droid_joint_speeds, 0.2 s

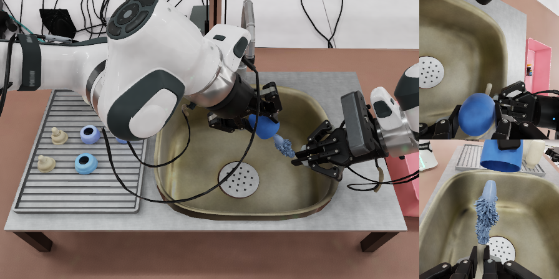R joints 19 -10 10 -148 84 138 -131, 388 -177 230, 8 78 -62, 99 0 12, 12. L joints -15 15 -43 -111 -3 155 -59, 405 -89 335, 19 -55 -81, 6 -82 57, 48. Camera -1 7 873, 56 1 -83, 2 -100 0

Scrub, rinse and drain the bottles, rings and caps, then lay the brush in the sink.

[0.00, -0.01, 0.01, 0.00, 0.00, 0.01, 0.01, 1.00, 0.00, 0.00, 0.00, 0.00, 0.00, 0.00, 0.00, 0.91]
